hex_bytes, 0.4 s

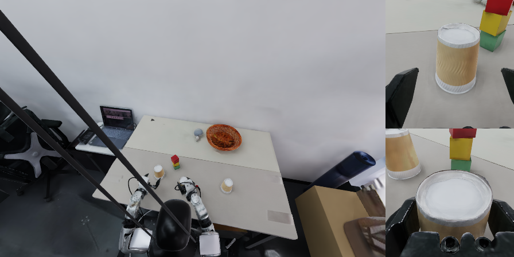R -42 923 427, -47 27 84, 87 0 49, 61. L -227 908 445, 34 26 90, 94 0 -35, 82. Camera 980, 2 72 70, 100 -2 0

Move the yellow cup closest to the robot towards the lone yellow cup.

7FA7F880280080080048D800800800800800800000
